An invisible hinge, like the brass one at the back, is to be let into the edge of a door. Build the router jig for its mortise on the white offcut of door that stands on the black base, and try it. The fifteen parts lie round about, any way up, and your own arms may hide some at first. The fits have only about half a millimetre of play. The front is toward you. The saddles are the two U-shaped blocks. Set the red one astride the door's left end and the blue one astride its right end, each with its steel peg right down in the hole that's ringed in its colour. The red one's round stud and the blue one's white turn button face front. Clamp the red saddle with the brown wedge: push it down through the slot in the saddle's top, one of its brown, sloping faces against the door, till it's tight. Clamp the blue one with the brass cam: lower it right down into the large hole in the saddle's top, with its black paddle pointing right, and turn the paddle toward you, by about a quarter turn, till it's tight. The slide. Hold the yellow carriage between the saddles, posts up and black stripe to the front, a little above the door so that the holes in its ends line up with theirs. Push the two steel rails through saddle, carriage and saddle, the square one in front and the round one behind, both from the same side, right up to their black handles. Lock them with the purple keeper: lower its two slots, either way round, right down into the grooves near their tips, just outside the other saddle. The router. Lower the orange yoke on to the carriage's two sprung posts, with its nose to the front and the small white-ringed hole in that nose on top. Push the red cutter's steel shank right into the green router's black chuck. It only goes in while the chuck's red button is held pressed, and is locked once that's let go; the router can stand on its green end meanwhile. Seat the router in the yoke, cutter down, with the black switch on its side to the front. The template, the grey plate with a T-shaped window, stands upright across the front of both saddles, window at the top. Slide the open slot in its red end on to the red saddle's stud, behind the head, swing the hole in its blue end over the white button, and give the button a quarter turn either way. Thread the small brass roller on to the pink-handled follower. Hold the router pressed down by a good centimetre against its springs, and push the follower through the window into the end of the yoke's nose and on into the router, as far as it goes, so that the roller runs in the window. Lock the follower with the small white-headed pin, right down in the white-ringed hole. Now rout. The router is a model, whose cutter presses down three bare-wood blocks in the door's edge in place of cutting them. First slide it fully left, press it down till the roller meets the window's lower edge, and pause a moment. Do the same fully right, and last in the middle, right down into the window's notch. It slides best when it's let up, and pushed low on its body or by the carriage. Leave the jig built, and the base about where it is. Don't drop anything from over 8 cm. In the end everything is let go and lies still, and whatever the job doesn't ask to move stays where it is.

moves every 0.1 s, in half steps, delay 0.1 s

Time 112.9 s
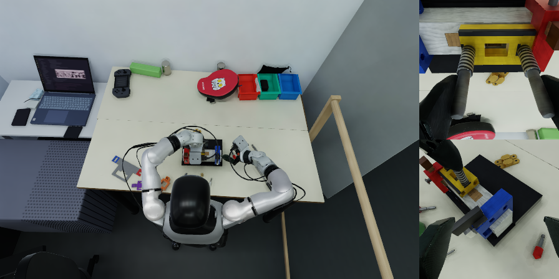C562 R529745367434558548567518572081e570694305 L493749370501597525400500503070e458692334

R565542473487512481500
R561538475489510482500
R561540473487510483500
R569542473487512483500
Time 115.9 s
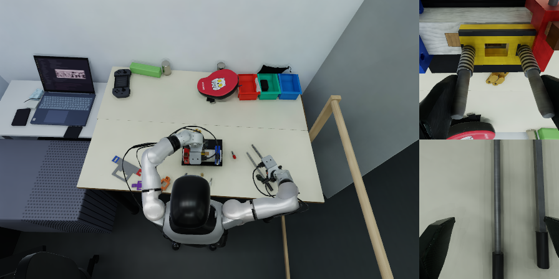C562 R575770350478588542588500547081e573696297 L493749370501597525400500503070e457692334

R504502498
hold
hold
hold
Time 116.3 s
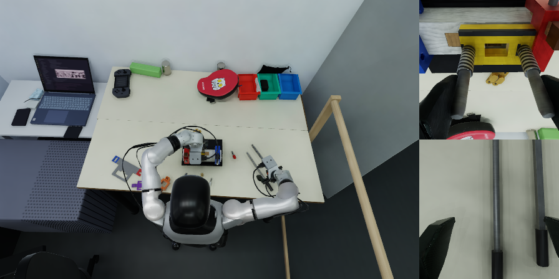C562 R576770349478588541589500547081e573696297 L493749370501597525400500503070e457692334

hold
R498516504500498502460
R494530510500498502460
R495532514502500502460
R497522518506504502474
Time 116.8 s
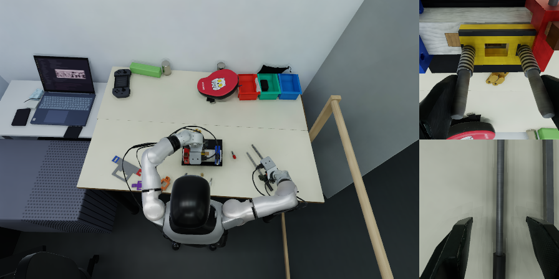C562 R575774349478589539587501549042e573698300 L493749370501597525400500503070e457692334

R499516514506504502487
R499510512
R500506510
R500508510
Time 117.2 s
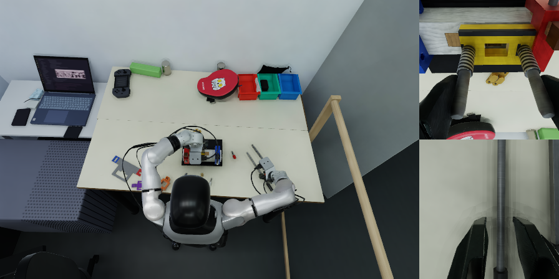C562 R574778351478589540588500548023e572700303 L493749370501597525400500503070e457692334

R498510510
R498512510
R500506510
R500500508
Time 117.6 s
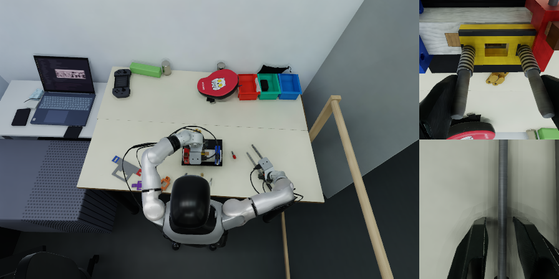C562 R574780351477589540588500548023e572702305 L493749370501597525400500503070e457692334

R500498506
R500498504
hold
hold
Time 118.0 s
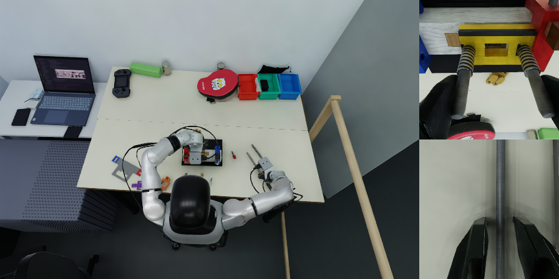C562 R574781352478588541588500548023e572702305 L493749370501597525400500503070e457692334

hold
R500498502500500500477
R500498502500500500477
R500500500500500500491
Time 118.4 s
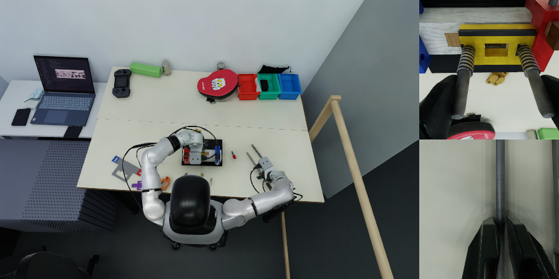C562 R574780352477588541588500547009e572702305 L493749370501597525400500503070e457692334

R500500500500500500493
R500500500500500500493
R500500500500500500493
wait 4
R500482500504498498493
R500464500506496496493
R498462502518488489493
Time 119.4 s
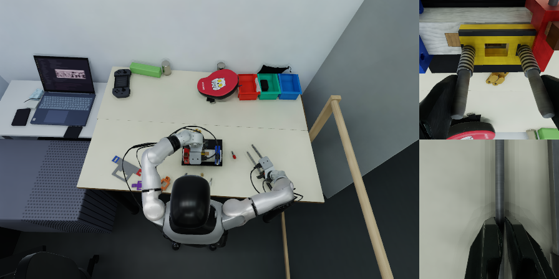C562 R574780353478588542588500547008e572702305 L493749370501597525400500503070e457692334

R496472500523480483493
R492476504531476479493
R489474513535474478493
R487476517537474478493
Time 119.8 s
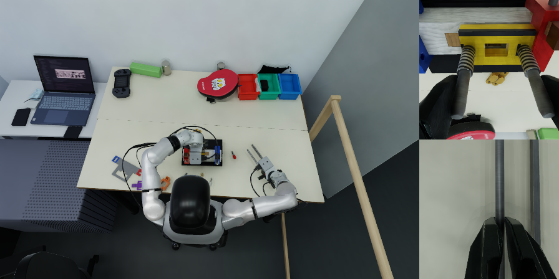C562 R575773354482582554583483553008e573699299 L493749370501597525400500503070e457692334

R487478519535474478493
R485478521535474478493
R485478525535474478493
R485480525537474478493
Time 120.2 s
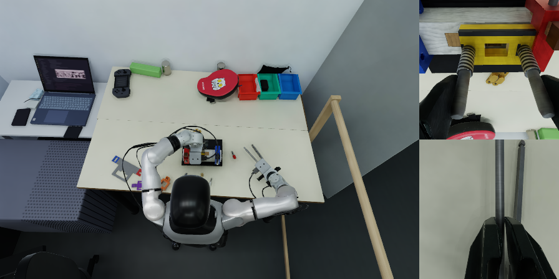C562 R573769357484572568572461558008e574699298 L493749370501597525400500503070e457692334

R485480527537474478493
R483480529537476478493
R483480529537476478493
R483482529537476478493
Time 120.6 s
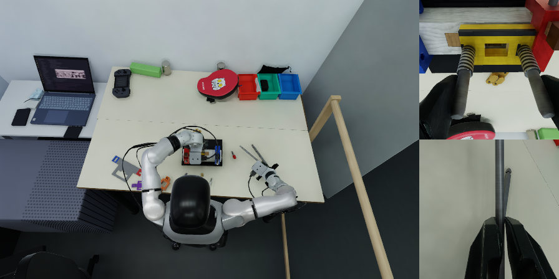C562 R571766362483558579557440556008e573702300 L493749370501597525400500503070e457692334

R483480529537476478493
R483480529537476478493e498528510
R483482529537476478493e498530510
R481480531537476478493
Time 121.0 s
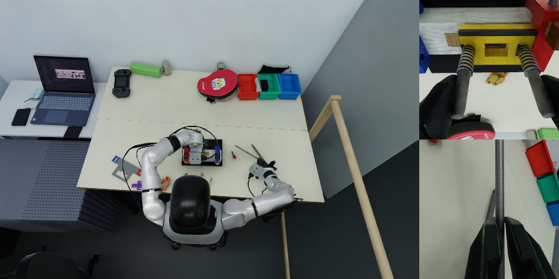C562 R569764367478544587541423549008e573706304 L493749370501597525400500503070e457692334

R478476535539476478493
R481482525539478478493
R483486521537478478493
R483486517537478478493
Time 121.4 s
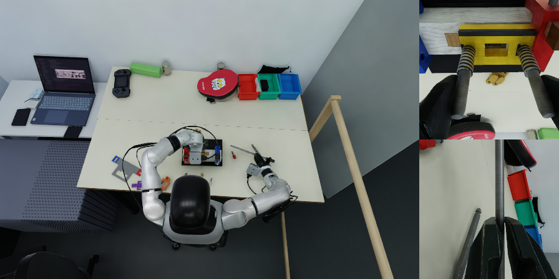C562 R565762372471529591526411537008e572711307 L493749370501597525400500503070e457692334

R483484517537478478493
R481488513537480476493
R482490509535482478493
R490492504525488483493
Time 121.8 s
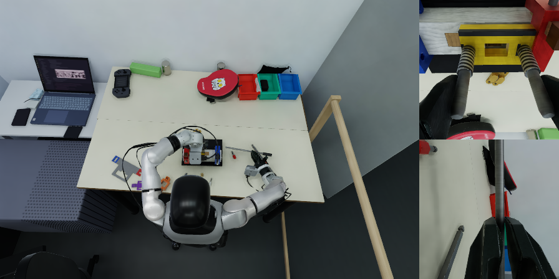C562 R559760375460512591510402517008e569718311 L493749370501597525400500503070e457692334

R492492502517490487493
R492492500514494489493
R486496499514492491493
R484498499514492491493
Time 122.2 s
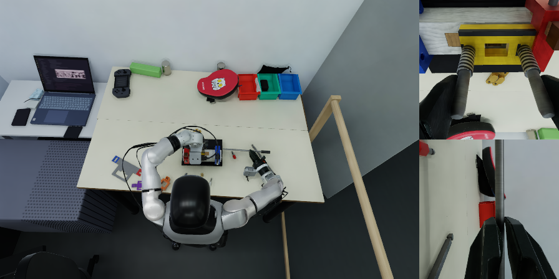C562 R557759375455505589502400507008e567721312 L493749370501597525400500503070e457692334

R486498499510494494493
R496498498506498496493
hold
R502496500
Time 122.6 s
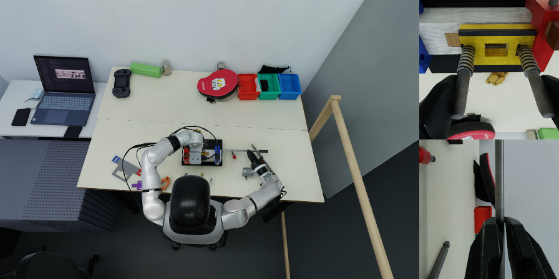C562 R555760375453502588500400502008e567722313 L493749370501597525400500503070e457692334

hold
hold
hold
hold
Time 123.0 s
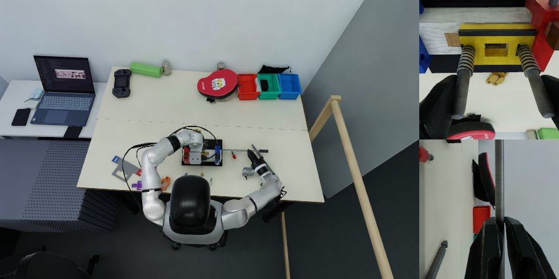C562 R555759375453502588499400502008e567722313 L493749370501597525400500503070e457692334

hold
R500500498502500500493
R498500496
R496500496
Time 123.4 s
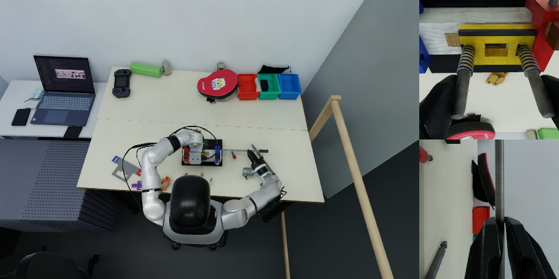C562 R555759375452501588500400501008e567722313 L493749370501597525400500503070e457692334

R492500498
R490500500
R490498502
R490500502
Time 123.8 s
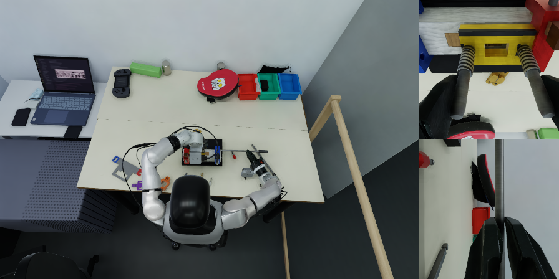C562 R554759375453501588500400501008e567721312 L493749370501597525400500503070e457692334

R490500502
R488500503
R486500501
R484502501
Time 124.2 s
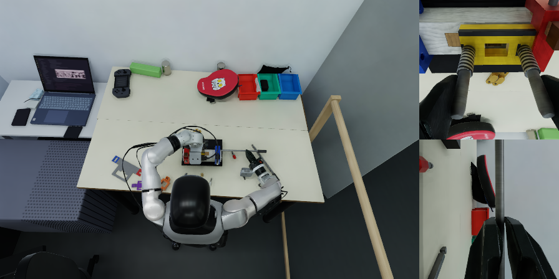C562 R553759375453500588499400500008e567721313 L493749370501597525400500503070e457692334

R482502501
R486502501
R490502500
R494502500
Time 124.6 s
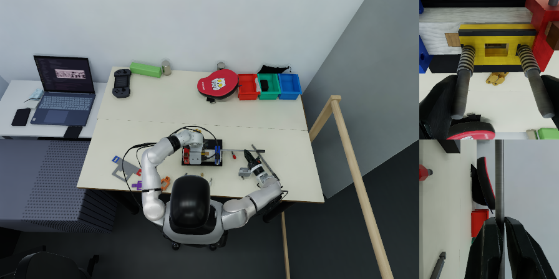C562 R551759375452501588499400500008e567720313 L493749370501597525400500503070e457692334

R496502500
hold
hold
hold
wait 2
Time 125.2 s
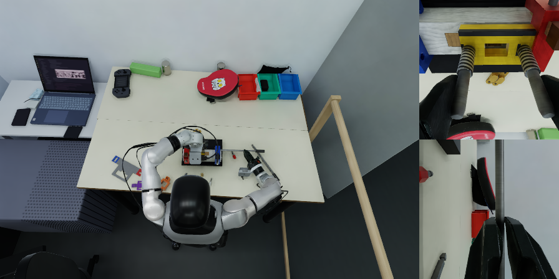C562 R550759375452501588499400500008e567720313 L493749370501597525400500503070e457692334

R496500498500498500493
R492500498
R486502499
R484500499
R484500499
R484500499
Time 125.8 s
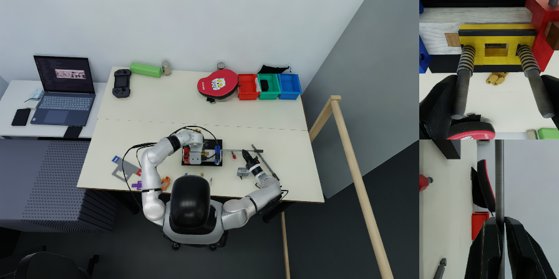C562 R548759375452501588499400500008e567720313 L493749370501597525400500503070e457692334

R484500499
R488500499
R486500499
R486500499
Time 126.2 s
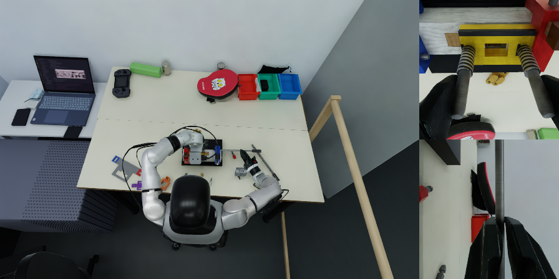C562 R546759375452501588499400500008e567719313 L493749370501597525400500503070e457692334

R486500499
R486500499
R484502499
R484500499
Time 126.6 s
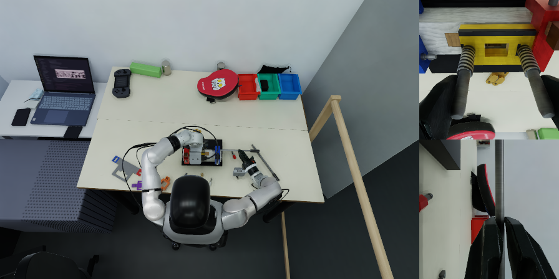C562 R543759375452501588498400500008e567719314 L493749370501597525400500503070e457692334

R484500499
R480500499
R482500499
R482502499
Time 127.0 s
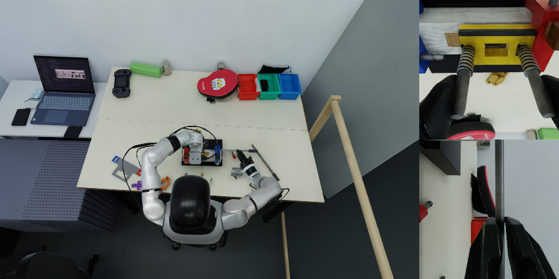C562 R541759375452501588498400500008e567718314 L493749370501597525400500503070e457692334

R480502499
R480500501
R480500499
R480500499
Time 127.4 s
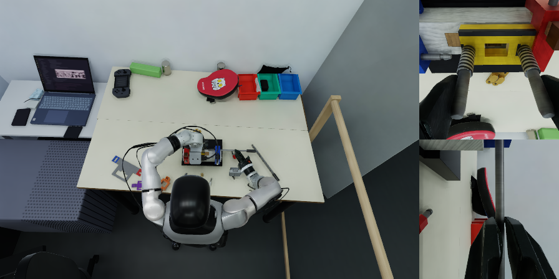C562 R539759375452501588498400500008e566718314 L493749370501597525400500503070e457692334

R480500499
R482500501
R484500501500496502493
R484502501
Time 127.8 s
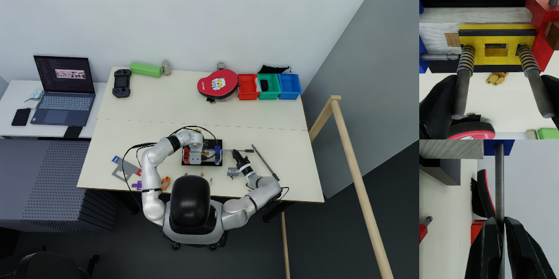C562 R537759375452501588498400500008e566718315 L493749370501597525400500503070e457692334

R486502501500496504493
R486500499500498504493
R486500497500502502493
R486498497
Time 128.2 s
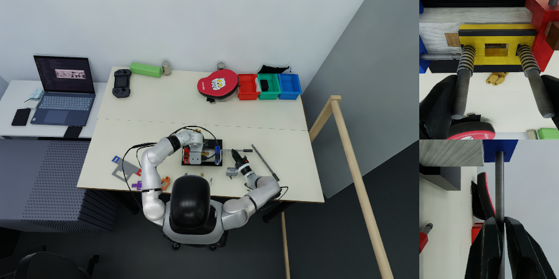C562 R535759375451501587499400500008e566719315 L493749370501597525400500503070e457692334

R486498499500500498493
R488498501
R488498501502496500493
R490500500
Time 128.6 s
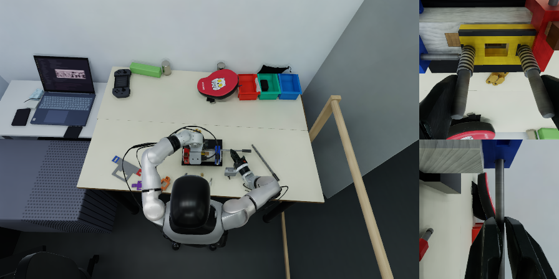C562 R534759375452501588499400501008e566718315 L493749370501597525400500503070e457692334

R488500499
R484500499
R480500499
R480498499
